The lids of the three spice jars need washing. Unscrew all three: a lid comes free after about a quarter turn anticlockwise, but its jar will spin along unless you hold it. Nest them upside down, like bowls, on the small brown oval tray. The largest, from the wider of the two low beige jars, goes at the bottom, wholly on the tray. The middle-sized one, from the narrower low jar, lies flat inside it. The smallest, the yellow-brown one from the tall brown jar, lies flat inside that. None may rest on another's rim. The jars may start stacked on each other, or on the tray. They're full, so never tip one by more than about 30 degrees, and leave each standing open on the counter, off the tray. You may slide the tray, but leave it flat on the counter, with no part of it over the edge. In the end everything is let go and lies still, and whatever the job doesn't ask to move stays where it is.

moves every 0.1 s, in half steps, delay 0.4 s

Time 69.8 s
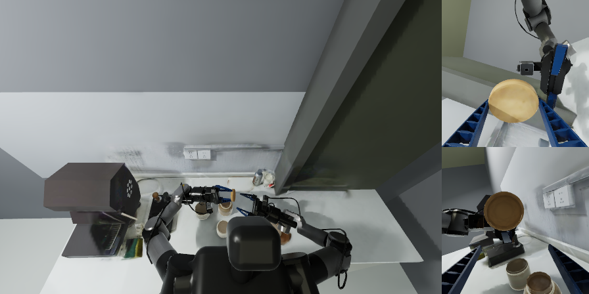C548 R531732361408479533528524593100e632714294 L521721363595474483521594473068e428721316

R502506502
R502506500
R502506500
R502506500
R500506500
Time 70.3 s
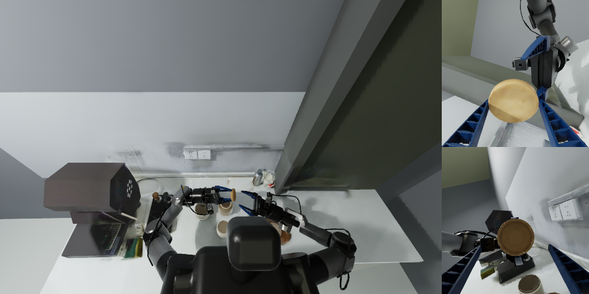C548 R531722359409472531523529593100e634711293 L521720363594471485525593473068e428725314

R500506500
R502506500
R502506502
R502506502
R500504500
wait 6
R494500502500502498488
R486496505500502498488
R474488509500500500493
R463484512
R465482512
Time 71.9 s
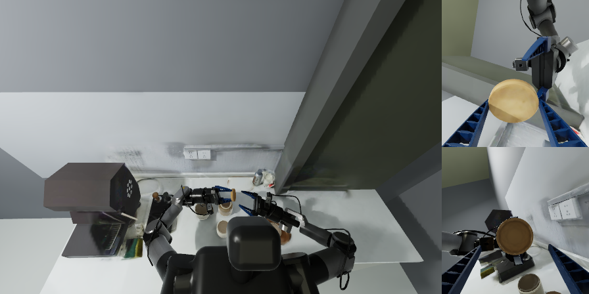C548 R531723359409473532524529593098e633711293 L521720363594470485525593473068e428725314

R471484511
R482488507
R488492503
R496494504
R498496502
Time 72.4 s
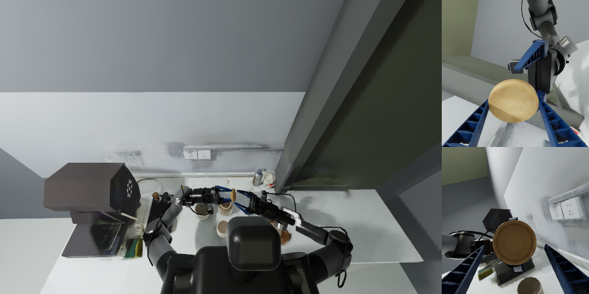C548 R524721362409474532524529592089e632713295 L521720363594470485525593473068e428725314

R500496502500500502467
R500496502500500502467
R500498502500500500479
R500498500500500500488
R500496502500500500488
